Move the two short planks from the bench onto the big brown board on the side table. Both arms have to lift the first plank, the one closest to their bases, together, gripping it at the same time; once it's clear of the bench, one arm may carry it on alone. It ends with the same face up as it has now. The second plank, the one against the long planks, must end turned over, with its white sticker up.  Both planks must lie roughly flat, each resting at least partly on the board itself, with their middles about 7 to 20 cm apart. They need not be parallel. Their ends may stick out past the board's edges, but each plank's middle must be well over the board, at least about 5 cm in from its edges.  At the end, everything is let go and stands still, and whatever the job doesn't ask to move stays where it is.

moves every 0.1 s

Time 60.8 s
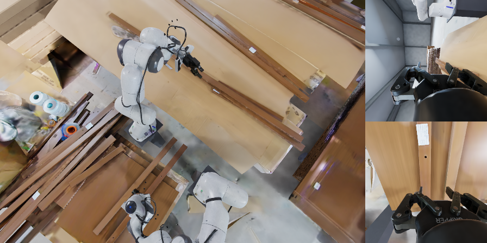C576 R420844186496600501423496564076e505705149 L532749389565500424500600500081e449665366

R526456499499500496500
R526473500499500495500
R524486501500500495500
R522493503500499496500
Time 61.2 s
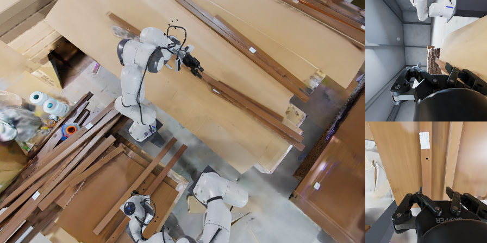C576 R421836185497600500423498564076e508698150 L532749389565500424500600500081e449665366

R520494503501499496500
R519494502501499496500
R517493500500499497500
R511493498
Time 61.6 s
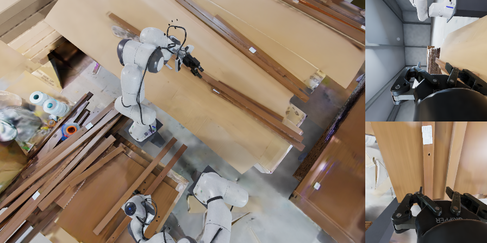C576 R425836186500600501423499563076e509697150 L532749389565500424500600500081e449665366

R506493498
R502495499
R499498501
R498501501
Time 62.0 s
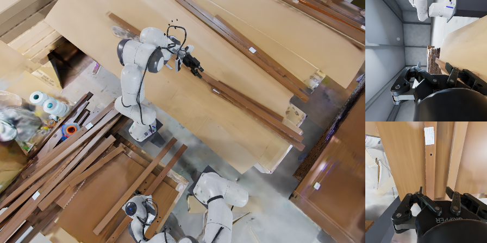C576 R427834185500600500423500564076e510694151 L532749389565500424500600500081e449665366

R497503501
R497504501
R497504501
R497504501
R497504501
R497504501
R497504501
R497504501
R497504501
R497503502
R497503502
R498502501
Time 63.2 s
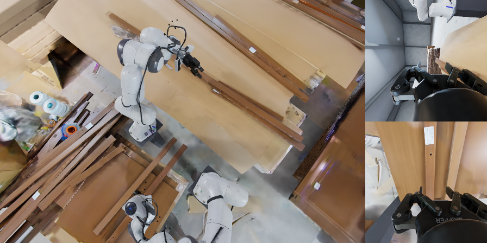C576 R427835186500600500423500563076e509694151 L532749389565500424500600500081e449665366

hold
hold
hold
hold
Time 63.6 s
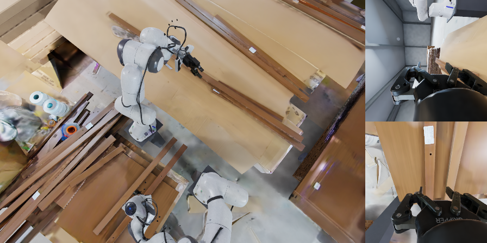C576 R426835186500600500422500563076e509695151 L532749389565500424500600500081e449665366

hold
